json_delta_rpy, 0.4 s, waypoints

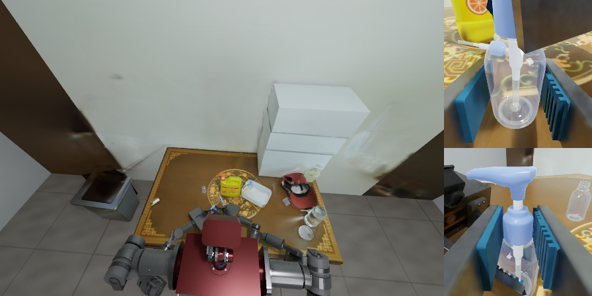R 393 69 79, 36 92 -14, 93 -36 0, 21. L 395 76 37, 67 -71 -24, -73 -69 0, 32. Camera -114 -7 1245, 68 4 -73, 8 -100 1

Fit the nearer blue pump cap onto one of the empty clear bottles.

{"right": {"position": {"x": 0.1, "y": 0.3, "z": -3.1}, "rotation": {"roll": 0.1, "pitch": 0.3, "yaw": 0.0}, "grip": 0.20}, "left": {"position": {"x": 0.0, "y": 0.7, "z": -1.7}, "rotation": {"roll": 0.2, "pitch": -0.1, "yaw": 0.0}, "grip": 0.36}}
